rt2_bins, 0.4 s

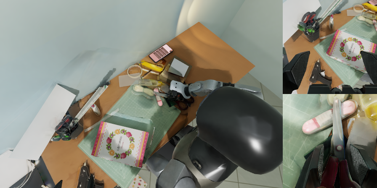R 237 -137 26, 49 42 -76, 62 -78 -2, 38. L 163 344 285, 68 -40 -61, -48 -88 3, 82. Camera 91 166 770, 31 -24 -92, -62 -78 0

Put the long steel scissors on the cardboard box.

0 128 128 127 129 129 126 255 128 128 128 128 128 128 0
